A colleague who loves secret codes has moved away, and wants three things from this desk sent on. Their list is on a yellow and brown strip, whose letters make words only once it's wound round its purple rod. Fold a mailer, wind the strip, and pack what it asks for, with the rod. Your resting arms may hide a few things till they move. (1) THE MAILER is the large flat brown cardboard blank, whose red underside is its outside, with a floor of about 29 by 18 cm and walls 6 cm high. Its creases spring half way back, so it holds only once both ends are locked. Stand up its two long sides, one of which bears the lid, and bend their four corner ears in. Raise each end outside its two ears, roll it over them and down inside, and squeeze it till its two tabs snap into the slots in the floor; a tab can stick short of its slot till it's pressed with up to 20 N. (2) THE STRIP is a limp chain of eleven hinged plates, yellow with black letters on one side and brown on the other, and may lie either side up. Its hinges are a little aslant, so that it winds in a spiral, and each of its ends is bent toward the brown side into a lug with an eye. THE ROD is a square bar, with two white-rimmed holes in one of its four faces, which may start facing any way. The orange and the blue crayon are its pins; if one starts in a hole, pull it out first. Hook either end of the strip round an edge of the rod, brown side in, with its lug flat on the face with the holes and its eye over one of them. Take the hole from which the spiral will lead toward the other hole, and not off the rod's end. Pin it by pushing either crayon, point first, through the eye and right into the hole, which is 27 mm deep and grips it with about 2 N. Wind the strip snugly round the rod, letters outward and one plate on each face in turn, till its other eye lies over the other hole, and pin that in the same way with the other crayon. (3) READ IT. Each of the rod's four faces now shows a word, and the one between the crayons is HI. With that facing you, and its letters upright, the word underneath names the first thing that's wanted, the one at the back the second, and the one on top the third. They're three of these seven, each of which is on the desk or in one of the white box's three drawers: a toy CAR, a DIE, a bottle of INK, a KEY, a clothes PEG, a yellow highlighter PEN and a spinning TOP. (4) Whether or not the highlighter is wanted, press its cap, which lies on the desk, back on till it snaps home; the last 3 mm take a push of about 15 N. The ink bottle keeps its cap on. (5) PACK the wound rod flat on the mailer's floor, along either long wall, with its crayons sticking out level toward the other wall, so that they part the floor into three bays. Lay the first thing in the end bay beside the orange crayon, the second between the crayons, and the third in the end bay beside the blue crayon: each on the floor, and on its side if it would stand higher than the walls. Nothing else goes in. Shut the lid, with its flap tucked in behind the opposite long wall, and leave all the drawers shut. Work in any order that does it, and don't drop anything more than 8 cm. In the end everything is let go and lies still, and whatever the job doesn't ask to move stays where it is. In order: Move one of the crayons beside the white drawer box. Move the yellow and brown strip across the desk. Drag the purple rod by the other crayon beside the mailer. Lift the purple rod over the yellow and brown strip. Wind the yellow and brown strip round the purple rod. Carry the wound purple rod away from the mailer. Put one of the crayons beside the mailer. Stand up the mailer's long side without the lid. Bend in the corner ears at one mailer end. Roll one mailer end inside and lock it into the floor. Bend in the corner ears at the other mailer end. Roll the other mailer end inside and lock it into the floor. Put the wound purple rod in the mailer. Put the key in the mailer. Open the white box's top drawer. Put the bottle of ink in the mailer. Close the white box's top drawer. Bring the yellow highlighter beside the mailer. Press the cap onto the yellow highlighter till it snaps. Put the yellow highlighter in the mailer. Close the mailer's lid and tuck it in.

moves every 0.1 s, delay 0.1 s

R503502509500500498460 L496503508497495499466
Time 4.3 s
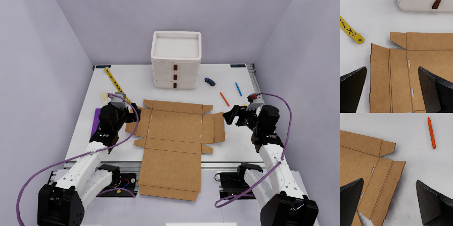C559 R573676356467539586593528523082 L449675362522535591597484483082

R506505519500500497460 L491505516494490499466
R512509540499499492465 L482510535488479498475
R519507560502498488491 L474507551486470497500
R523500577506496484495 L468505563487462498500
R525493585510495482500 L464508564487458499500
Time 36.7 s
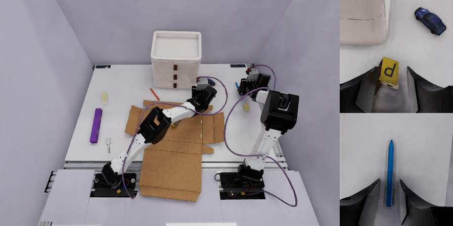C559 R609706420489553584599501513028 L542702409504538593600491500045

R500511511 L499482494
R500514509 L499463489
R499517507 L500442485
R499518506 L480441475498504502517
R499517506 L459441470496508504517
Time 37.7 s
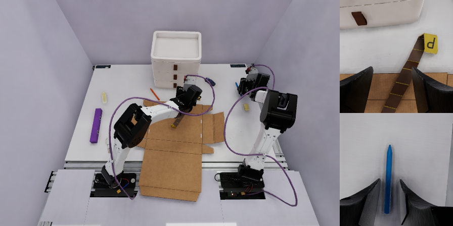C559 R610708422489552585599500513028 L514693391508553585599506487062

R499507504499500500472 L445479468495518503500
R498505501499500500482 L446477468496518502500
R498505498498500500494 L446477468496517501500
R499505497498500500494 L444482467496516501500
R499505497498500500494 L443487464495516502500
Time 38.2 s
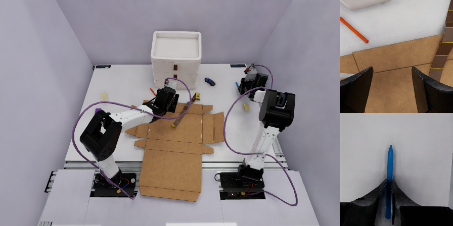C559 R610709424490551585599499513007 L491690381516560578596509473062

R499505496 L442492462494515503500
R499505496 L442495459493514503500
R499504497 L442497458493513502500
R499504497 L442499457493511501500
R499504497 L442501456493509500500
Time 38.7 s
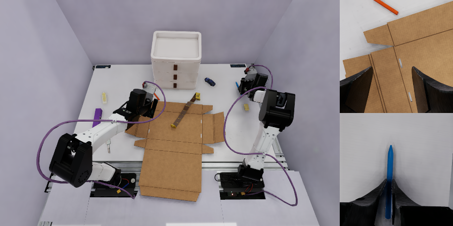C559 R610709424490551585599499512007 L465687370522564573593510464062

R499504497 L443503455493508499500
R499504497 L445504454494506498500
R499504497 L446505453494505497500
R499504497 L448506453495502496500
R499504497 L450506454496500495500
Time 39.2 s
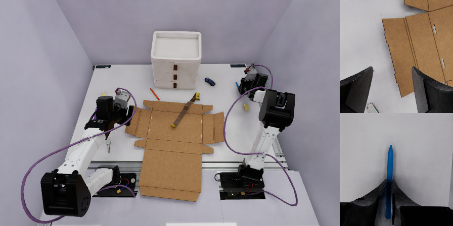C559 R610709424490551585599499512007 L437685357519567572595508468062

R499504497 L452507455497497494500
R499504497 L454506456499494493500
R499504497 L455506457501491493500
R499504497 L457506459503489492500
R499504497 L458510462506487493500
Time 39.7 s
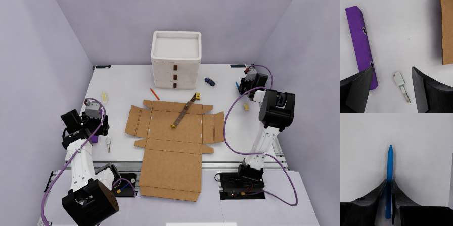C559 R610709424490551585599499512007 L409685342504566575599505490062

R499504497 L460514466508486494500
R499504497 L476526477509492495500
R499504497 L488533490511498497500
R499504497 L500529502511504499500
R499504497 L503518507511506501500
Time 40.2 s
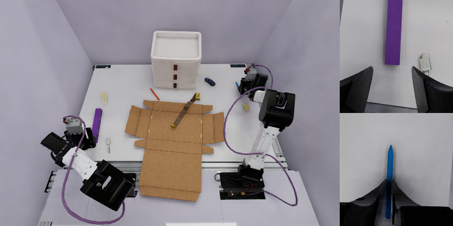C559 R610709424490551585599499512007 L393696329490564577599498514062

R499504497 L501501510510506503500
R499503497 L501494510509506503500
R499503497 L503494507507505501500
R499503497 L506496505505504499500
R499503497 L508497504504504499500
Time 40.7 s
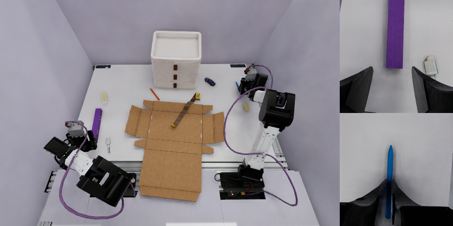C559 R610709424490551585599499512007 L392699330490559580599501512062

R499503497 L509498504504504498500
R499503497 L508498503503504498500
R499503497 L506498502502503499500
R499503497 L503498502
R499504497 L502499500
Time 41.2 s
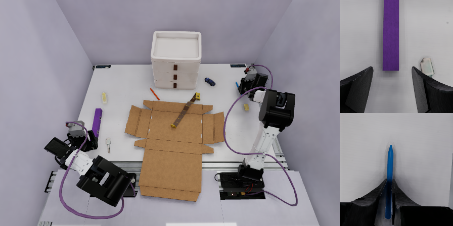C559 R610709424490551585599499512007 L394699331493556582600499509062

R499504497
R499503497
R499504497
R499503497 L501502499
R499503497 L501502499
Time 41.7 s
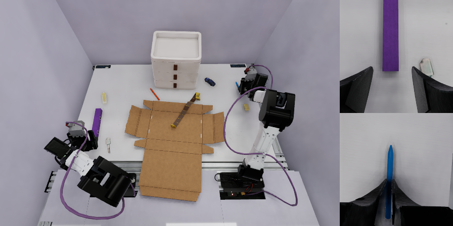C559 R610709424490551585599499512007 L394698331493556583600500508062

R499498497 L499506501
R499493497 L498511503
R499483497 L496517505
R500474498 L494520507
R500469499 L492516509
R501468502 L490509508501497503500
R503464506504500499494 L489506507501496503500
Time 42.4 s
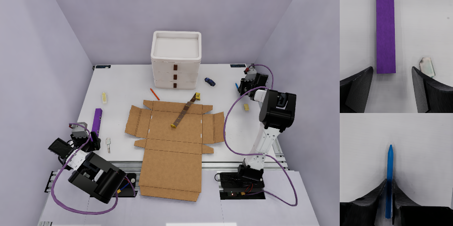C559 R609708421489556582599501513007 L395705332497557582600496506062

R504461509506500499494 L489505506501496503500
R505458511507500498494 L490507505500496502500
R505455512508500498494 L492508504500496501500
R506453514509500498494 L491507504500496502500
R506453515511500497494 L492505503500496502500
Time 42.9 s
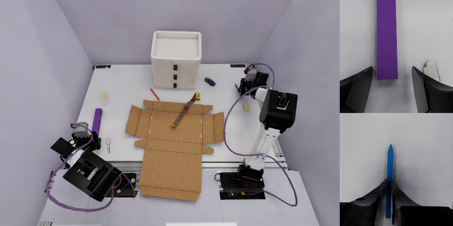C559 R608708419488561579599504512007 L394707334496556583600498506062

R506450517512500497494 L492505503500496501500
R507448518513500497494 L492505503499496501500
R507448518513500497494 L493505502499496501500
R507448520514500496494 L494504502499496501500
R507448521515500496494 L493502501499496501500
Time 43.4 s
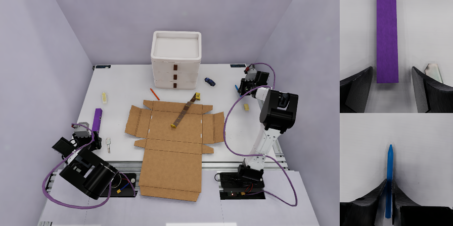C559 R607708417487563577599505512007 L394709335496556583600498506062

R508448522515500496494 L493501501499496501500
R508448522515500496494 L493501500499496500500
R508448522515500496494 L493501500499496500500
R508450522515500496494 L494501500499497500460
R507455520514500496494 L496500501500498501460
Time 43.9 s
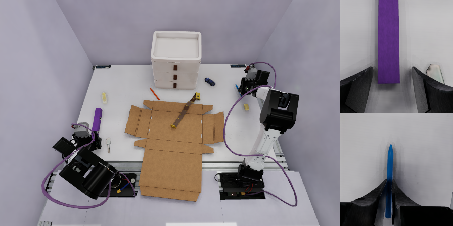C559 R608703419488560579599504512007 L393709335494556582600498509051

R506470514511500497494 L497499501500499501460
R504487508507500498494 L498498501501500501471
R503502503 L499499501501500501471
R501508500 L500499501501500500471
R500510498
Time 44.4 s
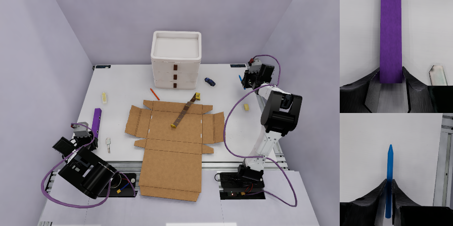C559 R609692424490551585599499513007 L392709335492557582599499510030

R500512497
R499513496497500501494
R499513496497500501494
R498513496497500501494
R499512496497500501494
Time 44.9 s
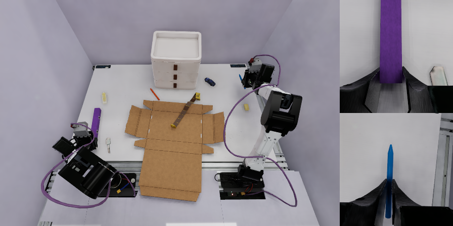C559 R609692424490550586599499513007 L392709335492556582599499510030

R499509498
R500507499
R500506499
R500504499
R500502500
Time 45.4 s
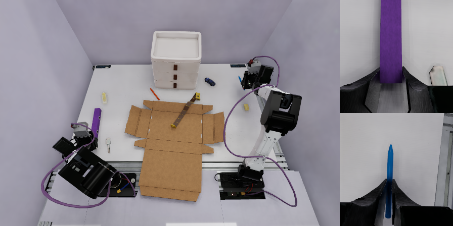C559 R609695423489552585599499513007 L392709335492556582599499510030

hold
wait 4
R500490500497503503494 L501488500
R500480500495506505494 L500477500
R496458497492514509494 L500459500
R494435495490520511494 L498442502
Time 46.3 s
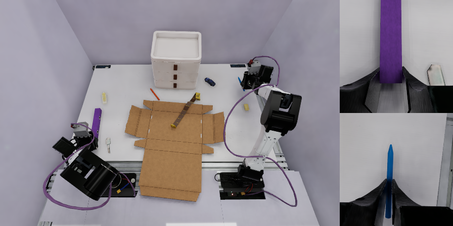C559 R609694423490556582599504510007 L392706335492556582599499510030

R478434480488523513494 L513439505498512500490
R461436465487523513494 L532445506495522498490
R448451449487522513494 L558468509492536497490
R444464444487522512494 L576485510491545497490
R446480441487522510494 L586499510491551498490
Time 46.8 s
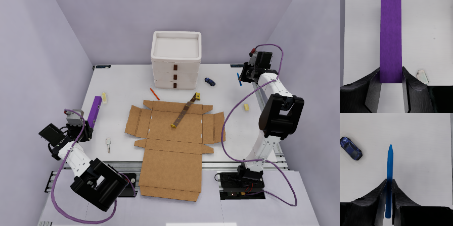C559 R597678416497566575598516490007 L398686341506556583599504490030

R448493439486522508494 L585502510492552499490
R450498439487521506494 L580498512495551501490
R451496441489521505494 L576494513498550501490
R452492442492520503494 L573492514500548501490
R454490443494519501494 L572492515501547500490
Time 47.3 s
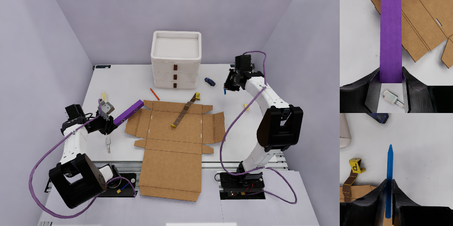C559 R572677396502578563593521471007 L429688347555562555572498431030

R455490443496518499494 L572492515502544500490
R456492444497517498494 L572492516502542499490
R458493444499515496494 L571491515502539498490
R460494445500514495494 L570491516501537497490
R461493446502513495494 L570491515501534496490
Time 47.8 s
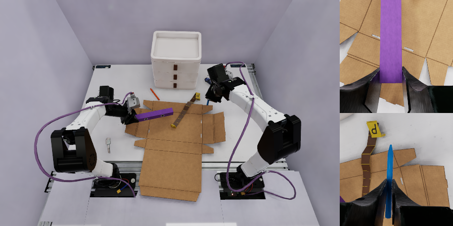C559 R547676376507581558590520461007 L458688355576563517523498403030

R463492447504512494494 L570492514500533496490
R464492448507510494494 L569494512499530495490
R464490450510509494494 L569495511498529495490
R464489453513507495494 L557512506497525494490
R464488457515506496494 L544527502497522494490
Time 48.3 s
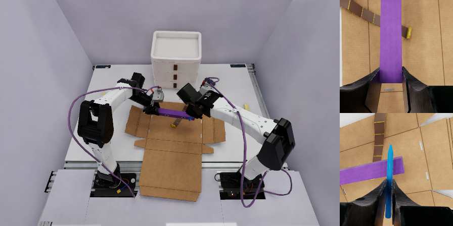C559 R524676355510580559591517461007 L486689365579560487483500401030

R462489461517505497494 L523533495496514495490
R459491464519504498494 L508530495497508497490
R459498466520503500494 L501520496499504497490
R460504467522502502494 L501515496500502496490
R471521478523505504494 L500515495499502497490
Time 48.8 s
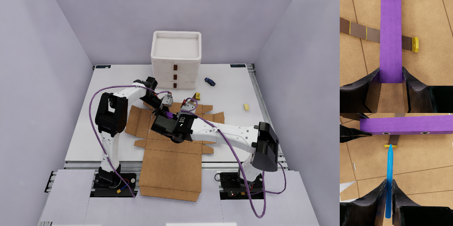C559 R504678335507571570593521469007 L495702366577558474469498405030

R480535488525508507494 L500514495498502497490
R493544501524511508494 L500507496499502497490
R501545508523511508494 L500502496499501497490
R500528512520509509494 L499499495498501498490
R499512512518507509494 L500497495498501498490
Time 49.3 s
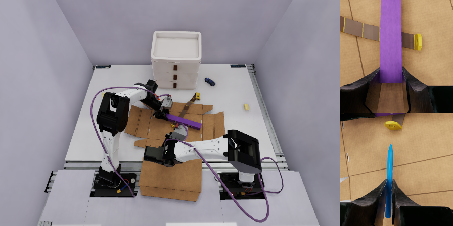C559 R498699327509557582590531469007 L495707366577558474468500405030

R498497510515505507494 L499496495497501498490
R500491508512503504494 L499496495497501498490
R504491507510502500494 L499496495497501498490
R507492506509502498494 L499497496
R508493505508501497494 L498498497
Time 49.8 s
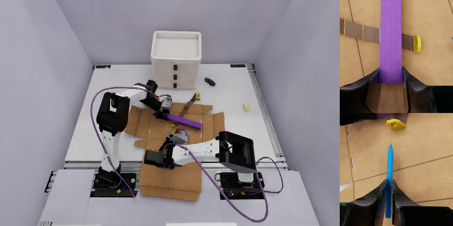C559 R495701329507552585585541468007 L496706365578556473467500405030

R509493505508501496494 L498499499
R508494504507501496494
R507494503505501497494 L499500502
R505496502503500497494 L500499503
R504498501 L501499503
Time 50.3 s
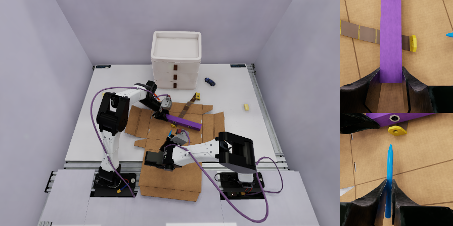C559 R496699330508547588585542470007 L495706364578555472467498405030

R503500500 L501499503
R502501500
hold
hold
hold
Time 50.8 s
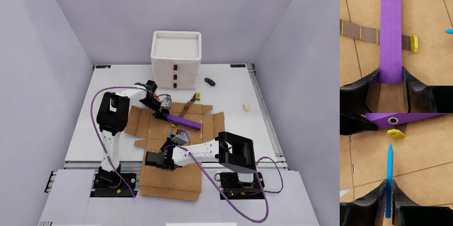C559 R497699330509546588586541470007 L495706364578555472467498405030

hold
R497511502 L498500495
R494523504499501501494 L496500489
R497524512 L495500485
R499521520 L494499482501499501490
R500510518 L496495488503499500490
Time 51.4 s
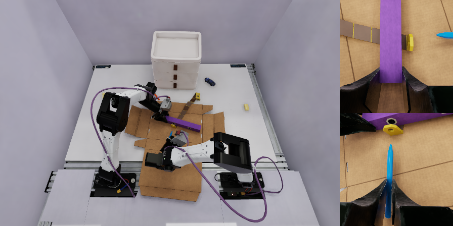C559 R498705331510546588588538471007 L494708362579554471468496405030

R496502515499501504494 L496497491503499501490
R492498507499500505494 L498500496503499501490
R492498503499500504494 L498503497
R494498502499500504494 L498502497
R495499502499501504494 L497502497502499502490
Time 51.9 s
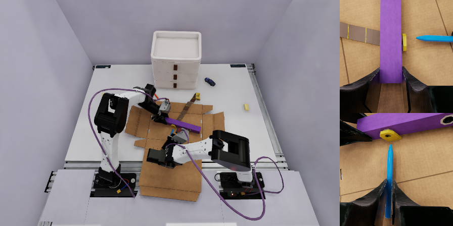C559 R498706334510546588588538470007 L494708360579554471468498405030

R495499502499501504494 L497502497502499503490
R496499502499501503494 L496502497502499503490
R497499501 L496502497501499503490
R497499501 L496502497501499504490
R497499500 L496502497501499504490
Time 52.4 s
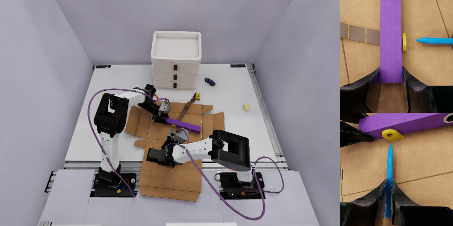C559 R498706334510546588587539470007 L494708360580553472468499405030

R497498500 L496501497501500504490
R497498500 L496501498500500504490
R498498501 L498502498
L499502498
L499502499
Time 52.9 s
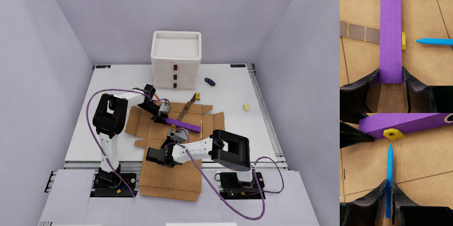C559 R497706334509547588586540469007 L494708360579555473469499405030

L499502499
L499502499
L499502499
hold
hold
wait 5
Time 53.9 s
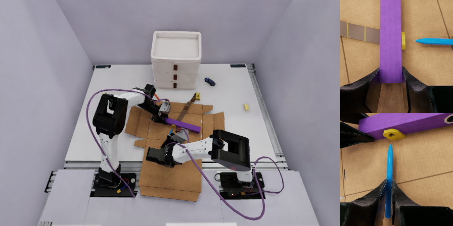C559 R497706335510547588586540469007 L494708360579555473468499405030

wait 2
R500500501
R501500503
R502501507
R503501510
R503501511
R504502509
R504503505
R504503502499497499494
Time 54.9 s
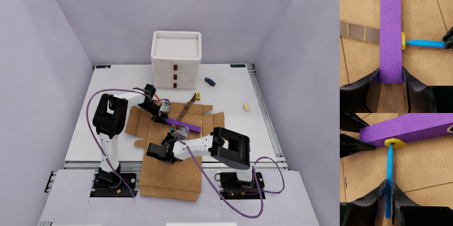C559 R497706339511546588585541468007 L494708360579556473468499405030

R503501500
R503501499
R502499499
R502499499
R502499499
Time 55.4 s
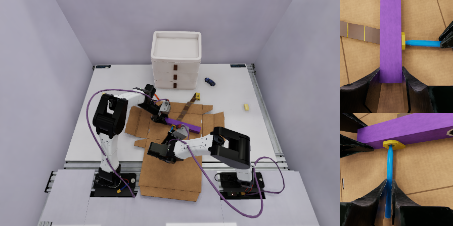C559 R498706339510546588586540469007 L494708360579556473468499405030

R501499499
R500498499
hold
hold
hold
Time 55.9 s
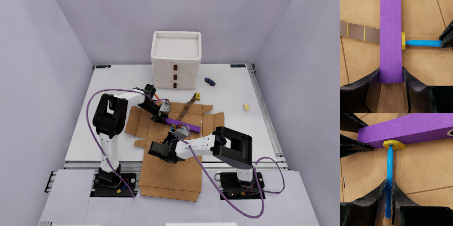C559 R498706339509547588586541470007 L494708360579556473468499405030

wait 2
R502500501
R504500504
R505499508
R505498511501501500494
R505497515502502500494 L500502498
R507497517503502499494 L500502497499500500490
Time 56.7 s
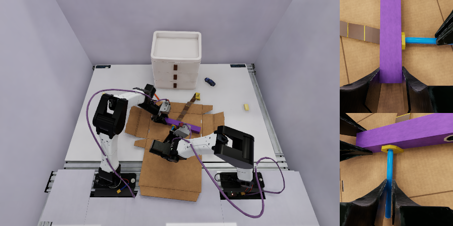C559 R499706342509547588586541469007 L494708360579556473468499405030

R508497517503502498494 L500503496
R510497518503502498494 L500503496498500500490
R510496517504503497494 L500503495
R511496518504503498494 L499503495
R512495519505504498494 L499504494
